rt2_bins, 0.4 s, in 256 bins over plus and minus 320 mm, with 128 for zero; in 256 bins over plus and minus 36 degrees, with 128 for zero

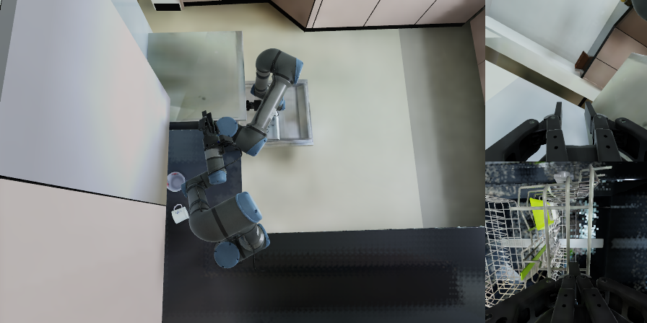R -52 -609 595, 100 -1 -5, 5 0 100, 0. L 79 -330 1178, 16 -99 -1, -49 -7 -87, 32. Camera -76 141 2418, 0 -20 -98, -100 2 0

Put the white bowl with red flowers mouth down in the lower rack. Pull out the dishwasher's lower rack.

0 126 128 128 128 128 128 255 128 128 128 128 128 128 162
